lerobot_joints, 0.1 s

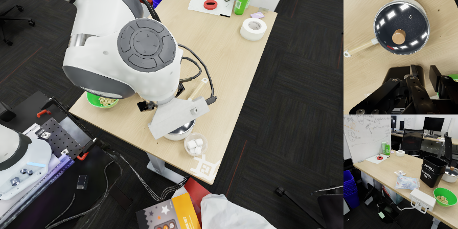R joints -25 -1 -19 -132 25 130 -128, 411 -315 293, 25 20 -95, -90 41 -15, 23. Camera 210 -522 781, 34 29 -89, 64 -77 -1
{"j1.pos": -24.9, "j2.pos": -1.0, "j3.pos": -19.4, "j4.pos": -131.9, "j5.pos": 24.5, "j6.pos": 129.5, "j7.pos": -127.8, "grip.pos": 26}

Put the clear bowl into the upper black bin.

{"j1.pos": -25.7, "j2.pos": 0.9, "j3.pos": -20.4, "j4.pos": -130.0, "j5.pos": 25.8, "j6.pos": 128.7, "j7.pos": -129.5, "grip.pos": 26}
